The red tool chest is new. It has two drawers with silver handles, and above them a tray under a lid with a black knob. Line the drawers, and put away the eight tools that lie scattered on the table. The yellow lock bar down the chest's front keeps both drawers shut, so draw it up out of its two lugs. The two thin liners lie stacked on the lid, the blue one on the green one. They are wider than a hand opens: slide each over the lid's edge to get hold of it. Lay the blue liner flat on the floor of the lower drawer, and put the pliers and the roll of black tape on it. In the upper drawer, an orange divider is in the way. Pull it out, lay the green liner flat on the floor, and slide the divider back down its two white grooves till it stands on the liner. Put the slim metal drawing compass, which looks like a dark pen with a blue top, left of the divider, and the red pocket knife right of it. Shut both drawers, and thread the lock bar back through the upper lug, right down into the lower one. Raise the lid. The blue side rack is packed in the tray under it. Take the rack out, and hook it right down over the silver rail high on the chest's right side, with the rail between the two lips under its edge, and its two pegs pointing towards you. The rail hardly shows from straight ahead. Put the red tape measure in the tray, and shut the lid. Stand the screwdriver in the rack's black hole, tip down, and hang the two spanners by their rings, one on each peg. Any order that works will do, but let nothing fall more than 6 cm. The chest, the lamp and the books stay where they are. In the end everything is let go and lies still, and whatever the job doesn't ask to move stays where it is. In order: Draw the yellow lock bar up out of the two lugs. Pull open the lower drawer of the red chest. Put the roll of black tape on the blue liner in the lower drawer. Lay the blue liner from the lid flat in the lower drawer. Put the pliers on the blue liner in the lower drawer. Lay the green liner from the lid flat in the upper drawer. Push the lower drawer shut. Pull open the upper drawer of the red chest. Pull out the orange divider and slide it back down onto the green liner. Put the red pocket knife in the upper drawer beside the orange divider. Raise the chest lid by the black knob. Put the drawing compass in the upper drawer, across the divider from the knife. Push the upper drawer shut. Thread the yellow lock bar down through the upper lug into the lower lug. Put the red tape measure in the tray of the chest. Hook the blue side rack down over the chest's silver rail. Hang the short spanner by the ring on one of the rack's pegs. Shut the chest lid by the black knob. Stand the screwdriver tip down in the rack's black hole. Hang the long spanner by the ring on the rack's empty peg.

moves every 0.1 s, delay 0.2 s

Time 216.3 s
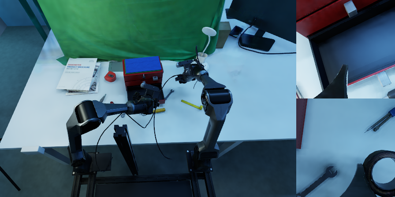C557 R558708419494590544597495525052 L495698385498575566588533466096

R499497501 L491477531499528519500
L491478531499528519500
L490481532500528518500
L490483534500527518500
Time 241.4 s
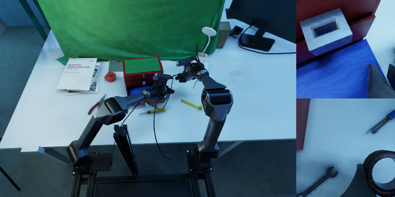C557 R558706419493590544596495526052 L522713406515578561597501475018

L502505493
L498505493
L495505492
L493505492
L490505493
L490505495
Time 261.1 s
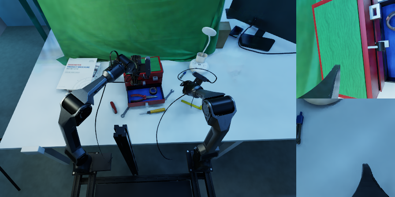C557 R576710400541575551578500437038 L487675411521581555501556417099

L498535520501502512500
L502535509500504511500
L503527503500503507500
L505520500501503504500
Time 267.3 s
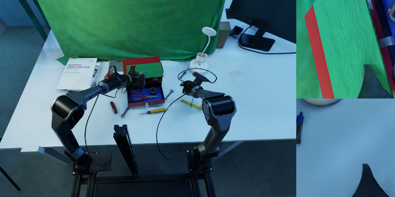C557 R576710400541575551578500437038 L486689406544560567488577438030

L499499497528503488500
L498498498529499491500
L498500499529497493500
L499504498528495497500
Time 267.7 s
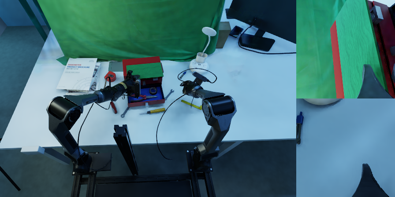C557 R576710400541575551578500437038 L486686406553529580498595468030

L500506496527494500500
L501507497520494501500
L501507498514495502500
L504508504506498502500
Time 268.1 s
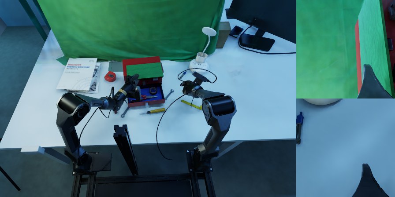C557 R576710400541575551578500437038 L486686406548505588500600495030

L508509509
L508509508
L505509504
L503511501
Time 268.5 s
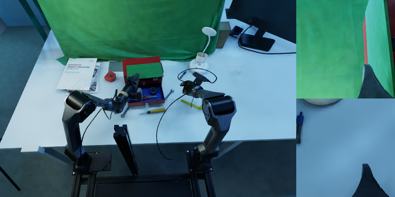C557 R576710400541575551578500437038 L487685408546498589500600502030

L502512500
L502511500
L502511500
L502509499498500501470
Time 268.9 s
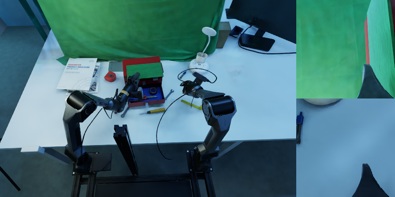C557 R576710400541575551578500437038 L487686409546499589500600501030

L501505499499500500470
L500502500500500500485
hold
hold
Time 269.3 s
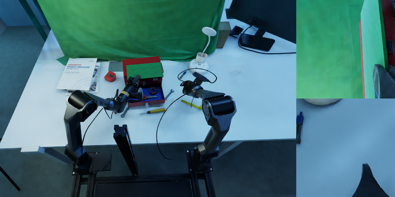C557 R576710400541575551578500437038 L487688409546501589498600500004

hold
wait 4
L502497490
L504493480
L505491463497500500497
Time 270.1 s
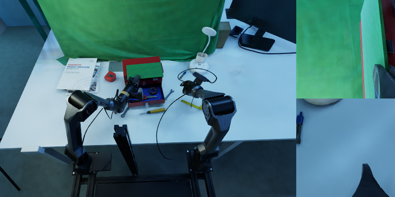C557 R576710400541575551578500437038 L487688408546501589499600500004

L504488450495500499497
L502485437492500499497
L501485429490499498497
R488499495500497500500 L499485430491499498497
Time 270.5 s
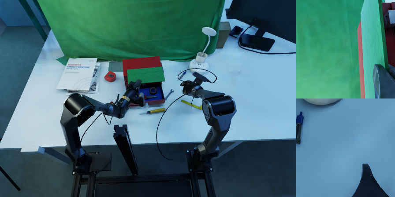C557 R576710400541575551578500437038 L489686394546505588499600495004

R476499491500494500500 L497487435493499499497
R456498481500488500500 L487482457493503493497
R441497473500483500500 L480477475492507487497
R431496468500481500500 L468467492490509479497
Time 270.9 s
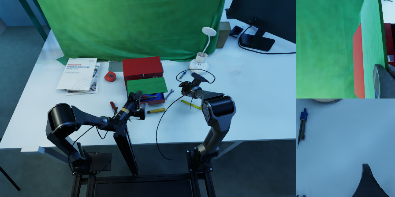C557 R567710397537575554583500444038 L489680372548512587504599485004

R428495466500480500500 L461459500488510475497
R427495464500480500500 L457456504489508479497
R428496463500480500500 L456457504491505485497
R429496462499481500500 L454465507491499494497
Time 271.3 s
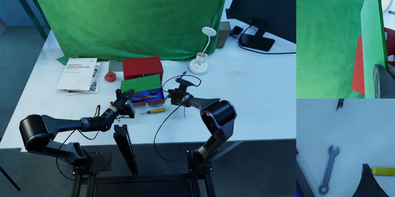C557 R543708387522575563594500467038 L475666373556508582527592472004

R429496462499481500500 L453468513491494499497
R429496464499480501500 L450476520490487505497
R427497467500479501500 L448484524488482509497
R436506478499480500500 L445493530487476512497
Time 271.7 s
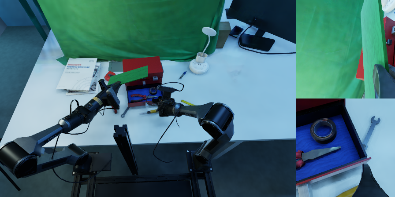C557 R522707376509575566599500487038 L462658378552516584530589465004

R445514489499480499500 L448499529487476512497
R467513496499487499500 L460500522492480509497
R479514504500489500500 L461503524496477510497
R487516511500490501500 L457503528498473511497
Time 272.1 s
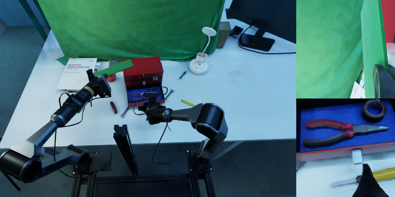C557 R504710372496575566600499508038 L444658387524535590528587459004

R490513508500492501500 L462500526501476510497
R495508504500496501500 L469498521502480507497
R498504499 L482496511502489504497
R499504497 L492494505502494502497
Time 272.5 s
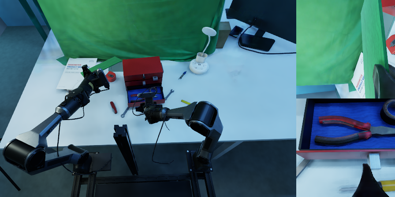C557 R501713374490574566599500515038 L433660394500538592528589463004

R500504497 L497494501502498501497
R500504497 L498494500
R500503497 L498495500
R500502498 L498495500
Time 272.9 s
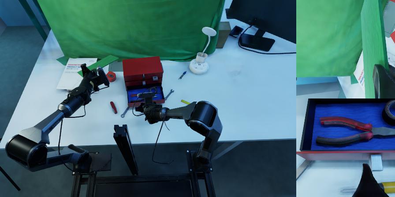C557 R501713374490575566599500515038 L432660396496537593527590465004

R500501498 L498495500
L499496500
L500497500
hold
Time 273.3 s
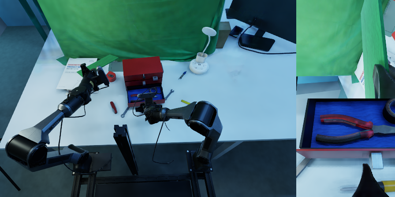C557 R501714374490575566599500515038 L431660396495537593527590466004

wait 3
R499508505
R498517511
R497517518
R497512525
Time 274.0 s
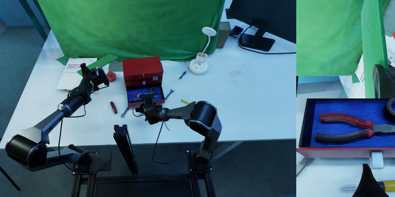C557 R501716375490575565599500516038 L431659396495537593527590466004

R495503535
R492497543
R494495536
R495494538503500501500
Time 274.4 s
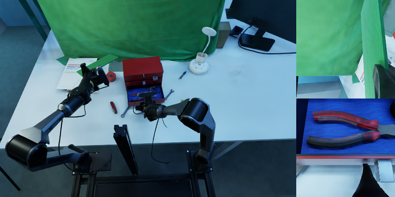C557 R499721385490576565599500516038 L431659396495537593527590466004

R494494540504500501500
R495494538505500501500
R495494536507500501500
R496494533508500501500
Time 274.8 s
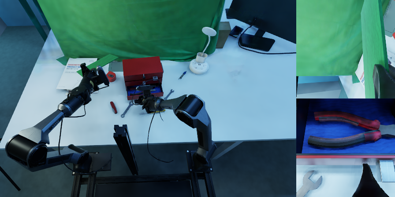C557 R498721395490574567599500516038 L431659396495537593527590466004

R496493531509500502500
R497493523507500502500
R497493520505501502500
R498493519503501502500
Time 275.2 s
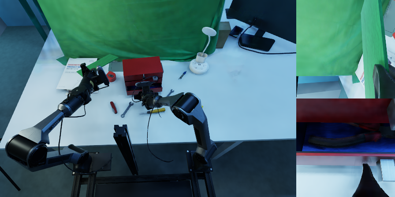C557 R497721402489570571599499516038 L431659396495537593527590466004

R498492518503501501500
R499493516
R499493515
R499493516
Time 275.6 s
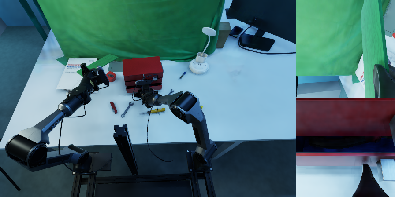C557 R496721406489568572599499516038 L431659396495537593527590466004

R498492516
R499492514
R499493511
R499493508
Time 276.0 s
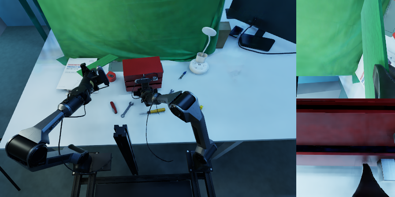C557 R495721408489568572599499516038 L431659396495537593527590466004

R500493507502501502500
R500493506
R500493506
R500494506
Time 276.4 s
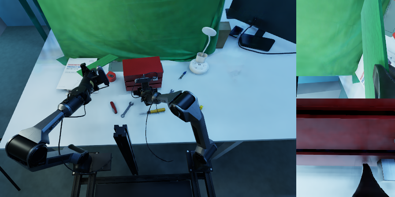C557 R495721409489568572599499516038 L431659396495537593527590466004

R500494505
R500496503
R500498501
R500498501
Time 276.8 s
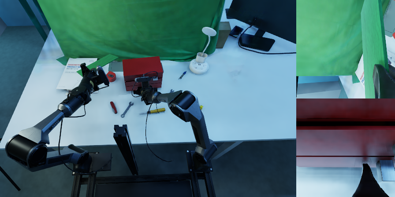C557 R495720410488567573599500516038 L431659396495537593527590466004

R501495488
R502492476499500500500
R504483467
R504476463497499499500
R505471475494500498500
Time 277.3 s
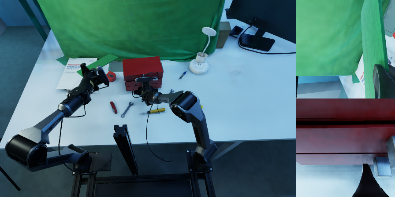C557 R496717406487567573599501516038 L431659396495537593527590466004

R505469489492501497500
R503473498492501497500
R503476502492500498500
R503491508494500499500
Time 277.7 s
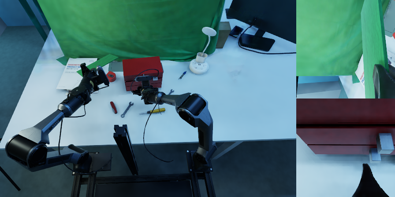C557 R495706402488571569599501517038 L431659396495537593527590466004

R502504513496500499500
R500515515
R499523515
R499519508
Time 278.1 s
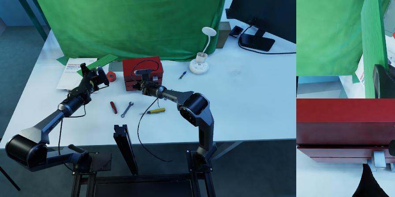C557 R496704407489574567599501516038 L431659396495537593527590466004

R497511502
R496504499
R496502498
R497502498
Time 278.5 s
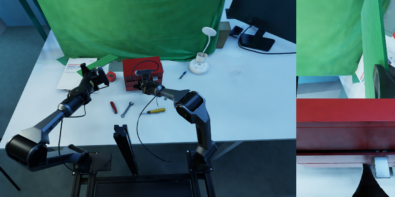C557 R497708409491575566599500514038 L431659396495537593527590466004

R497503498
R497503498499499500473
R498503498499500500473
R499502498499500500487
R501502499499501499495
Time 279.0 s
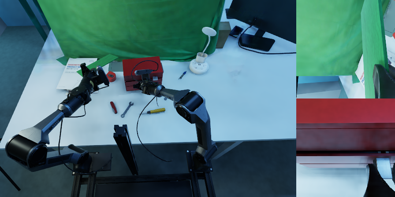C557 R495708409489575566599501516016 L431659396495537593527590466004

R502502499499501499495
R502502499499501499495
R500501499500500500505
hold
hold
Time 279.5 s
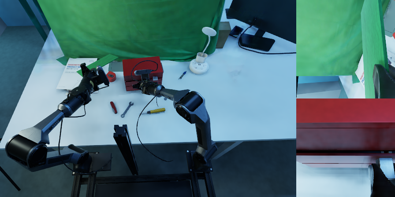C557 R495708409489575566599501516016 L431659396495537593527590466004

hold
hold
hold
hold
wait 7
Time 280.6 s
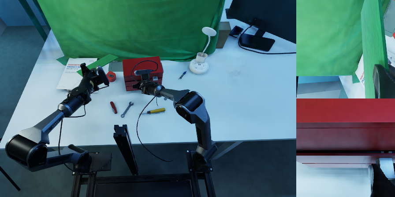C557 R495708409489575566599501516016 L431659396495537593527590466004

R501501491
R501501482
R503502470
R505502462
R503501469
R504501467
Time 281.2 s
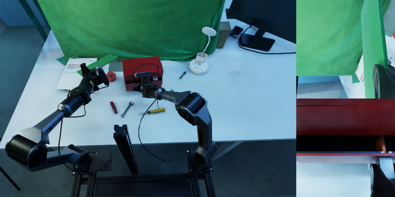C557 R496708401489574566599501516016 L431659396495537593527590466004

R504501465
R504501467
R503501470
R503501474
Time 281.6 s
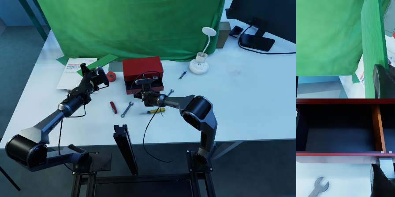C557 R498708390489574566599501516016 L431659396495537593527590466004

R503501477
R502501480
R502501484
R501500489
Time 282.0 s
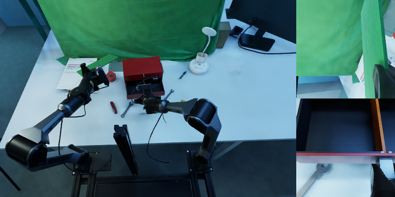C557 R499708383489574566599501516016 L431659396495537593527590466004

R501500491
R501500491499500500500
R501500489
R501501489
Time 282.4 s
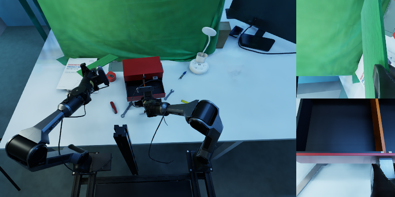C557 R500708380489574566599500516016 L431659396495537593527590466004

R501500488
R501500491
R501500494
R500500497
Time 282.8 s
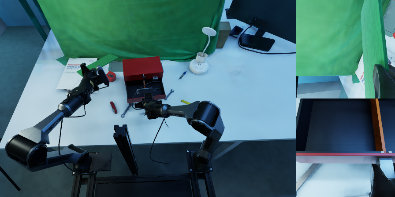C557 R500708377489574566599500516016 L431659396495537593527590466004

R500500497
R500500497
R500500498
hold
hold
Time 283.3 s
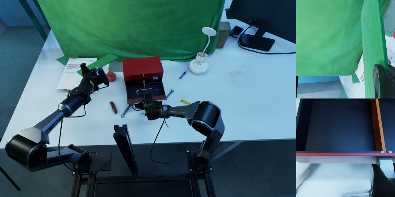C557 R500708377489574566599500516016 L431659396495537593527590466004

hold
R500500499499500500519
R500500500499500500519
R499499501500499500511
R499497503
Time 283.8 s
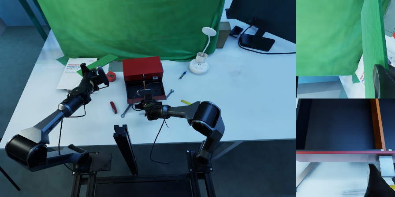C557 R501709376490576565599501515034 L431659396495537593527590466004

R498497503
R498497502
R499489494
R500481487
R502477482
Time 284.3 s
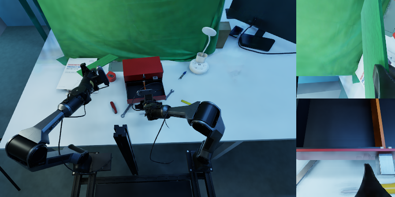C557 R500708376489575565599501516035 L431659396495537593527590466004

R505479479
R506488485
R505496492
R505494495497502499492
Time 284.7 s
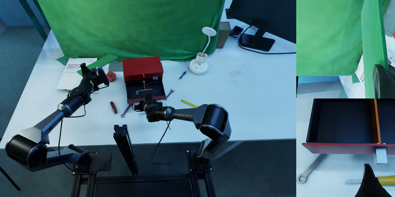C557 R500701370487574566598502518035 L431659396495537593527590466004

R506489495495502498492
R503485507492502498500
R499482520490502499500
R497484541487501499500
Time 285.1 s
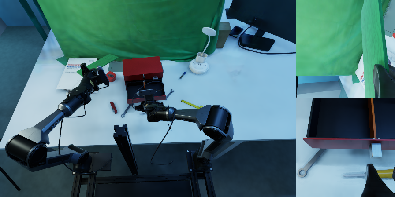C557 R500697370489578561599501517027 L431659396495537593527590466004

R497490555484501497500
R497497558484500497500
R496500554484500497500
R497515536488500498500
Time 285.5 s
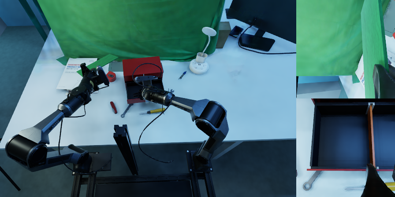C557 R498693385491586551599501516027 L431659396495537593527590466004

R498527521492500499500
R498535509496500500500
R497535506
R497531504
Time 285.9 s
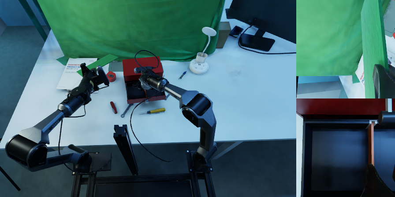C557 R498700394494591541599499516027 L431659396495537593527590466004

R499527504
R500517504
R501509505
R501505505
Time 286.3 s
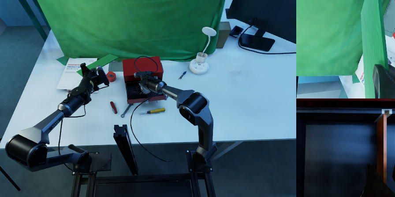C557 R497707394493591540599500517027 L431659396495537593527590466004

R501504504
R501504504
R501504504
R501503503500501500474
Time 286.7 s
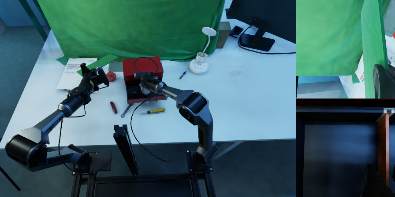C557 R497708394493591541599500517027 L431659396495537593527590466004

R501502502500501500474
R500500501500501500489
hold
hold
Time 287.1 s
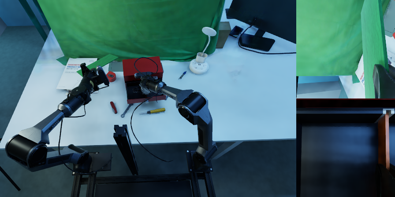C557 R497709395493591541599500516004 L431659396495537593527590466004

hold
hold
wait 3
R500496499
R500491498
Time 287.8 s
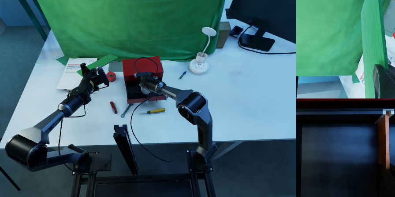C557 R497708395493591541599501515004 L431659396495537593527590466004

R500483498
R500475498
R500471498
R500469497
R500476497
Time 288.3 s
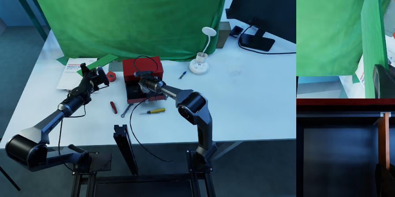C557 R497705395495591540599499515004 L431659396495537593527590466004

R501484497
R500490497
R500493497
R500493497
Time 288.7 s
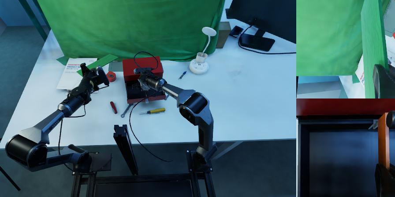C557 R497700395495591541599499514004 L431659396495537593527590466004

R499493497
R500494497
R500496498
R500498499
